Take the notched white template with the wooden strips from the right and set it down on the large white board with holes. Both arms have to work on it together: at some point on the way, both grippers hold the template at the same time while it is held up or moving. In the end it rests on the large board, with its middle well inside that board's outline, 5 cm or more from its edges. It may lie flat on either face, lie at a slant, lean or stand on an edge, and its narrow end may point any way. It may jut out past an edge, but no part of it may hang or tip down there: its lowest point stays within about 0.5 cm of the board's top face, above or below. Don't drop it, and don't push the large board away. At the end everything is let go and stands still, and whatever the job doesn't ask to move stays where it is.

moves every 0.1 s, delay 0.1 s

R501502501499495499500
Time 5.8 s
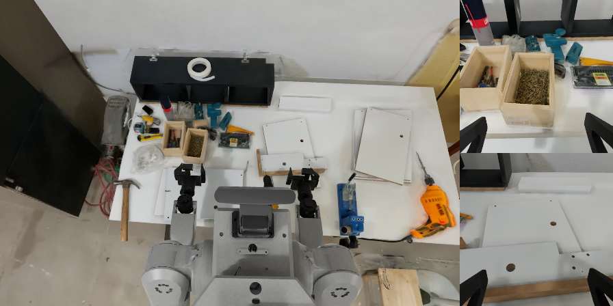C567 R580822367504538593600500496089e569807208 L457819371504536593600502495089e456808212

R502502503498491498500
R506503505496487495500 L501502499
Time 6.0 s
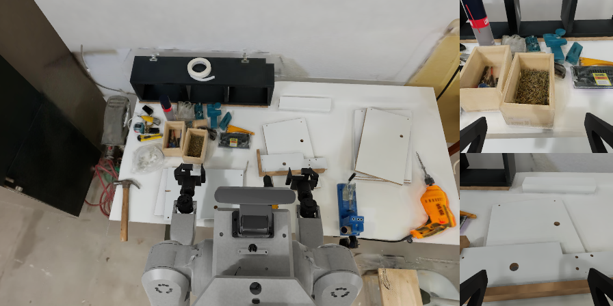C567 R579822366497539592600500503090e573807208 L457819371504536593600502495089e456808212

R509504506495485494500
R507503507496483494500
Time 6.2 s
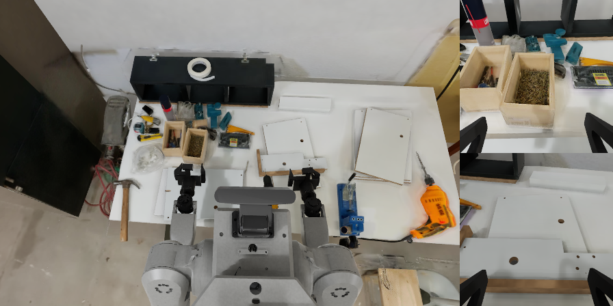C567 R580824367489543590599497514090e582806209 L457819371504536593600502495089e456808212

R509502507496483494500
R508504506495483494500
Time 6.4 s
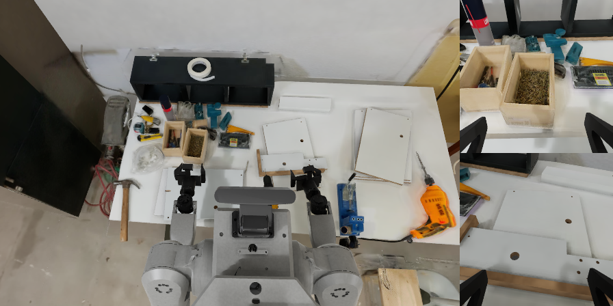C567 R581825367480546586596494526090e593806212 L457819371504536593600502495089e456808212

R508504507495483494500
R508503508496483494500
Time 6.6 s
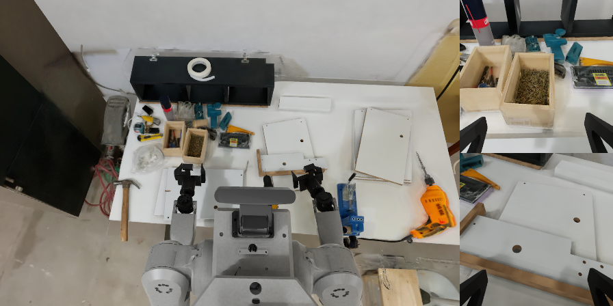C567 R582826368471551581592492538090e603804215 L457819371504536593600502495089e456808212

R509503508496483494500
R508503507496483494500
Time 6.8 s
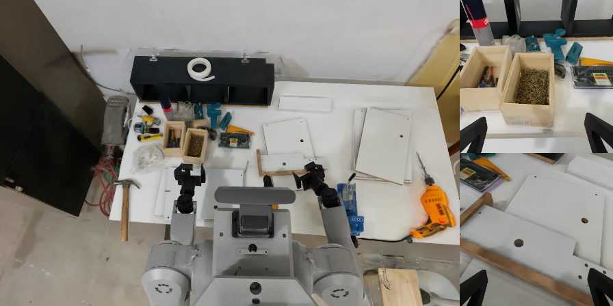C567 R584828369463555575587491549090e613801219 L457819371504536593600502495089e456808212

R507503507496483494500
R507502508496483495500
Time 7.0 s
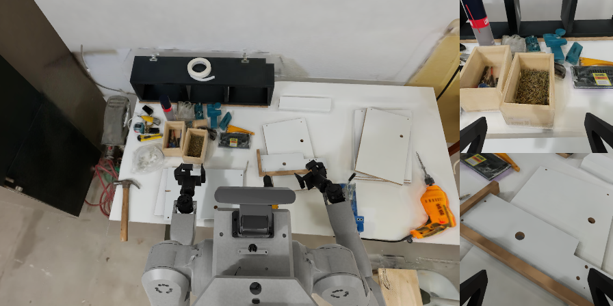C567 R584829369457560568579490560090e622798224 L457819371504536593600502495089e456808212

R508502508496483495500
R509501509497484494500
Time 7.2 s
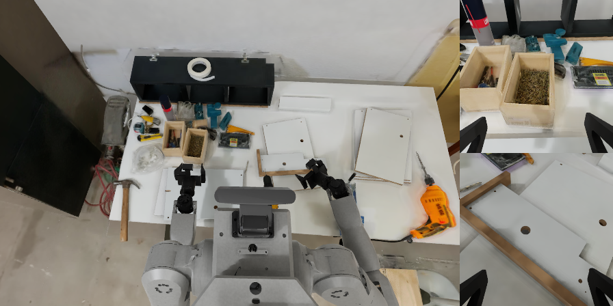C567 R585831369450563559571491570090e630794230 L457819371504536593600502495089e456808212

R508502509497483494500
R508502509496483494500
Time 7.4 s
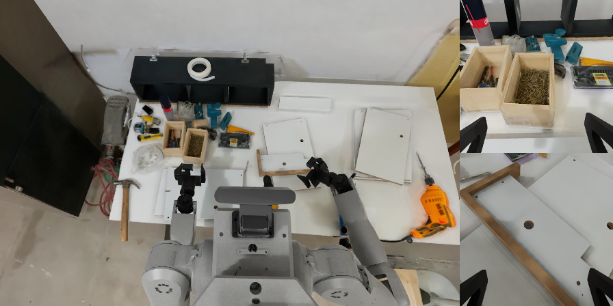C567 R586832370445567550562491578089e636791236 L457819371504536593600502495089e456808212

R510501510496483494500
R511499511497484494500
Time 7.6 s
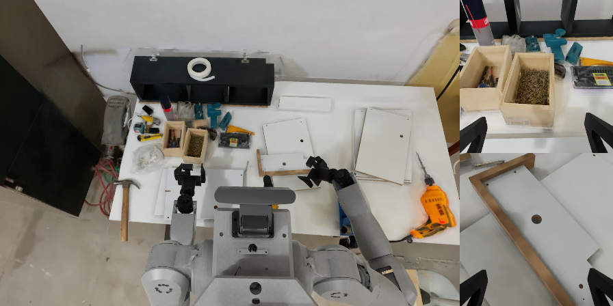C567 R587834370442571540551493586090e642787242 L457819371504536593600502495089e456808212

R510499511497484495500
R509500511497483495500
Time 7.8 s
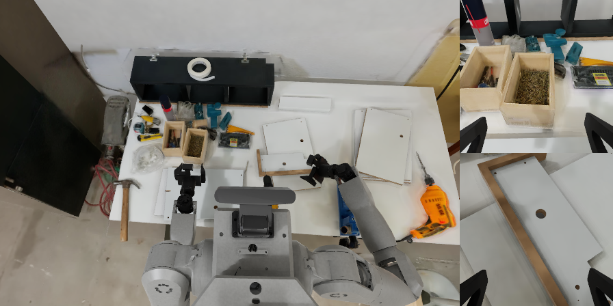C567 R588835370440574530540495592089e645784249 L457819371504536593600502495089e456808212

R509500511497483495500
R510498512498484495500
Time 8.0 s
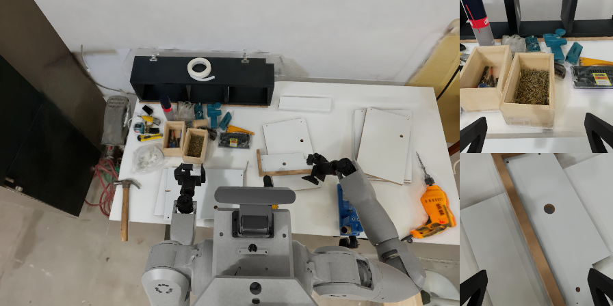C567 R589837370439577519527498596089e648782255 L457819371504536593600502495089e456808212

R509498513498485495500
R506497511499491497500
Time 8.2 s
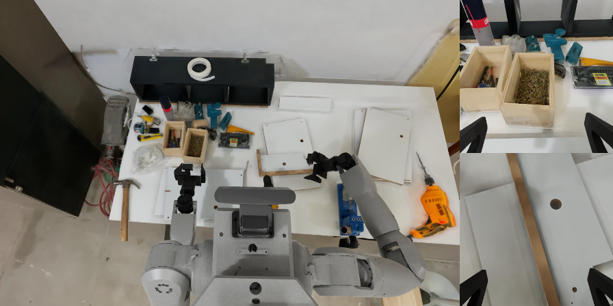C567 R591838371441580510516500599089e649781261 L457819371504536593600502495089e456808212

R505497510499492498500
R506500506498488497500
